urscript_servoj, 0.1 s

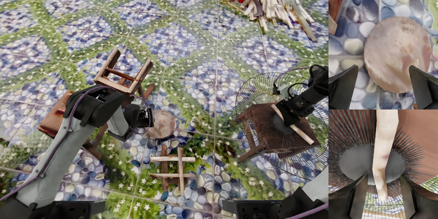R joints -32 141 94 -43 1 -63, 339 -565 267, 0 -2 -100, 51 -86 1, 53. L joints -25 169 72 57 -1 -23, 422 100 99, 69 -31 -65, -15 -94 29, 86. Camera 67 1 875, 47 0 -88, 0 -100 0
servoj([-0.5641, 2.4671, 1.6487, -0.7459, 0.0210, -1.1010]) # right
rq_move(100) # right
servoj([-0.4376, 2.9503, 1.2501, 0.9954, -0.0090, -0.3947]) # left
rq_move(2) # left

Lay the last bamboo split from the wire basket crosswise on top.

servoj([-0.5647, 2.4675, 1.6183, -0.7305, 0.0166, -1.1010]) # right
rq_move(0) # left
